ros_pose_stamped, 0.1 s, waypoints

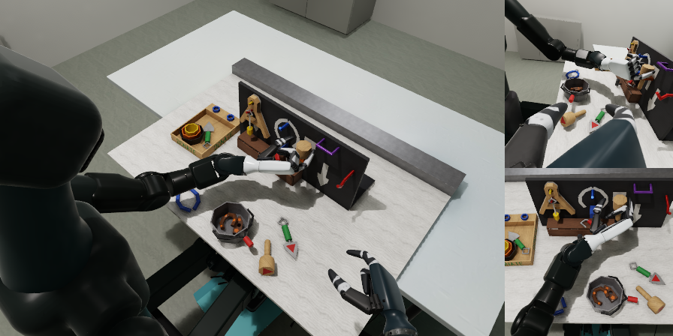R 382 -347 257, 10 96 -27, 99 -7 13, 49, tips -5 57 202, 1 120 199, -12 80 139, -35 88 135, -57 99 133. L 637 -61 200, 96 -1 27, -2 -100 1, 68, tips -18 62 174, -8 180 172, 5 111 123, 28 117 119, 51 127 115. Camera 28 -422 942, 47 43 -77, 67 -74 0
right_pose: {position: {x: 0.3821, y: -0.3474, z: 0.2570}, orientation: {x: -0.556, y: -0.570, z: -0.475, w: 0.374}}
right_gripper: {position: 0.0489}
right_thumb: {thumb_x: -0.0049, thumb_y: 0.0570, thumb_z: 0.2017}
right_index: {index_x: 0.0009, index_y: 0.1198, index_z: 0.1989}
right_middle: {middle_x: -0.0121, middle_y: 0.0802, middle_z: 0.1386}
right_ring: {ring_x: -0.0349, ring_y: 0.0884, ring_z: 0.1347}
right_little: {little_x: -0.0573, little_y: 0.0993, little_z: 0.1333}
left_pose: {position: {x: 0.6369, y: -0.0609, z: 0.2001}, orientation: {x: 0.603, y: 0.000, z: 0.798, w: 0.010}}
left_gripper: {position: 0.0684}
left_thumb: {thumb_x: -0.0180, thumb_y: 0.0621, thumb_z: 0.1741}
left_index: {index_x: -0.0082, index_y: 0.1796, index_z: 0.1718}
left_middle: {middle_x: 0.0049, middle_y: 0.1108, middle_z: 0.1231}
left_ring: {ring_x: 0.0280, ring_y: 0.1172, ring_z: 0.1188}
left_little: {little_x: 0.0512, little_y: 0.1274, little_z: 0.1150}

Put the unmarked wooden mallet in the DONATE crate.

right_pose: {position: {x: 0.3818, y: -0.3473, z: 0.2567}, orientation: {x: -0.554, y: -0.571, z: -0.477, w: 0.373}}
right_gripper: {position: 0.0538}
right_thumb: {thumb_x: -0.0050, thumb_y: 0.0580, thumb_z: 0.2016}
right_index: {index_x: 0.0008, index_y: 0.1188, index_z: 0.1987}
left_pose: {position: {x: 0.6363, y: -0.0634, z: 0.1986}, orientation: {x: 0.607, y: -0.003, z: 0.794, w: 0.008}}
left_gripper: {position: 0.0254}
left_thumb: {thumb_x: -0.0166, thumb_y: 0.0752, thumb_z: 0.1813}
left_index: {index_x: -0.0072, index_y: 0.1687, index_z: 0.1730}
